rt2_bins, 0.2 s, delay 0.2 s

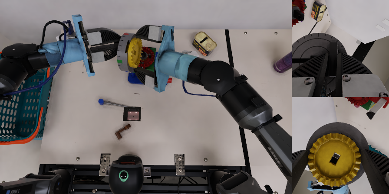R 369 -2 251, 54 67 -51, -74 9 -67, 83. L 399 61 261, 38 -89 -25, 54 0 84, 12. Camera 109 -27 685, 29 1 -96, 1 -100 -1

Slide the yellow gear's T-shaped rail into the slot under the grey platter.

0 129 127 123 128 128 128 138 128 128 128 127 128 128 255
